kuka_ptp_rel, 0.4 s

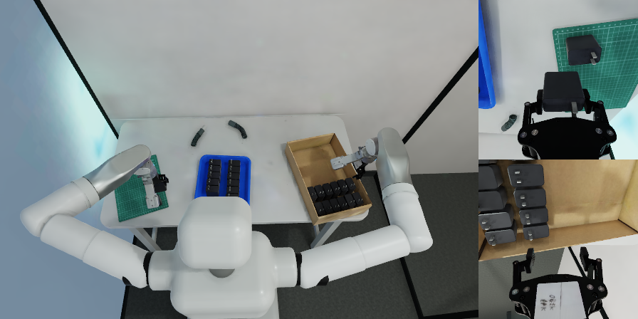R joints 117 73 -122 -72 7 -17 71, 454 -517 168, 21 2 -98, 95 24 21, 68. L joints -125 63 133 -110 13 -34 -65, 392 304 132, 15 3 -99, -22 98 0, 56. Camera -164 -40 1218, 53 0 -85, 0 -100 0

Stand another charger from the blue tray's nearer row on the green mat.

R: GRIP(69.6)
L: PTP_REL {A1 1.83, A2 3.01, A3 -2.27, A4 1.64, A5 0.57, A6 -1.39, A7 -1.73}
L: GRIP(42.2)
